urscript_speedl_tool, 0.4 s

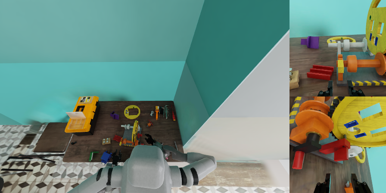R 0 1110 390, -62 43 65, 5 -81 58, 40. L -263 1114 259, 14 3 99, 99 -2 -13, 27. Camera 1192, -1 77 64, 100 1 0

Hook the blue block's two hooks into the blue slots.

speedl(in_tool([0.000, 0.000, 0.000, 0.00, 0.00, 0.00]), a=5) # right
rq_move(113) # right
speedl(in_tool([0.049, -0.042, -0.044, -0.25, -0.58, -0.16]), a=5) # left
rq_move(38) # left
